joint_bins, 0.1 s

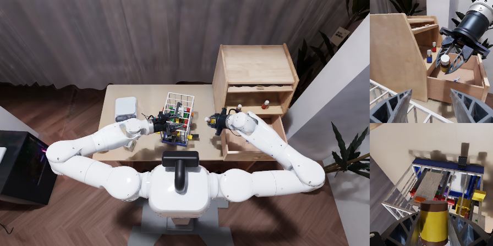R joints 9 -4 -14 -127 -136 -29 -32, 394 -151 258, 45 53 -72, -89 28 -36, 28. L joints -3 -17 26 -126 -74 -6 -14, 369 7 294, 34 -91 -24, -94 -35 1, 44. Camera -173 -10 1274, 48 -1 -88, 1 -100 1

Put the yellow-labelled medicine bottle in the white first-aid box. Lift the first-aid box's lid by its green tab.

128 106 128 138 129 130 122 0 128 128 128 128 128 129 128 135
